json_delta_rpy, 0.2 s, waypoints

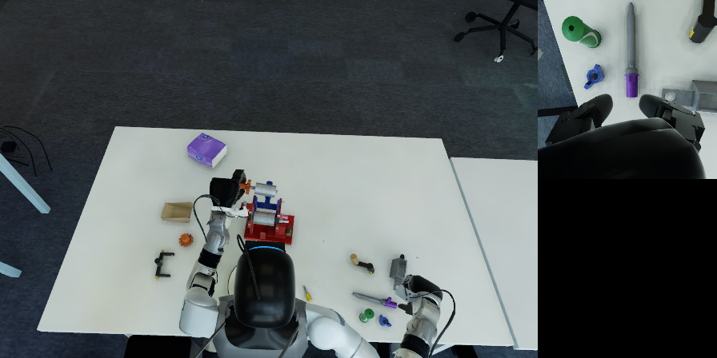R 105 -409 73, -8 27 -96, 95 -27 -15, 29, tips -14 65 129, -15 103 127, -50 43 60. L 409 75 185, 64 -38 -67, 66 -17 73, 18, tips 6 69 123, 8 94 129, 45 40 55. Camera -152 3 1053, 56 -1 -83, 2 -100 3

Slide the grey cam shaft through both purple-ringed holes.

{"right": {"position": {"x": 0.4, "y": -0.2, "z": -0.4}, "rotation": {"roll": 0.7, "pitch": -0.3, "yaw": 0.1}, "grip": 0.37, "thumb": {"thumb_x": 0.1, "thumb_y": 1.0, "thumb_z": -0.2}, "index": {"index_x": 0.3, "index_y": -1.0, "index_z": -0.2}, "middle": {"middle_x": 0.0, "middle_y": 0.0, "middle_z": -0.1}}, "left": {"position": {"x": -2.5, "y": -6.5, "z": -9.6}, "rotation": {"roll": -0.5, "pitch": -1.0, "yaw": -2.4}, "grip": 0.00}}
